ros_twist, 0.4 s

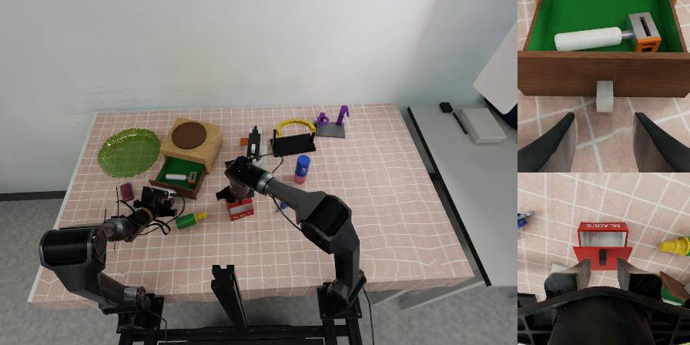R 300 -8 115, 18 5 -98, -27 96 0, 33. L 337 250 55, 73 -24 -64, -31 -95 1, 39. Camera -158 -44 950, 55 -3 -83, -6 -100 0

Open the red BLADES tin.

right_twist: {linear: {x: -0.003, y: -0.003, z: 0.006}, angular: {x: 0.00, y: -0.02, z: 0.05}}
right_gripper: {position: 0.030}
left_twist: {linear: {x: 0.000, y: 0.000, z: 0.000}, angular: {x: 0.00, y: 0.00, z: 0.00}}
left_gripper: {position: 0.040}
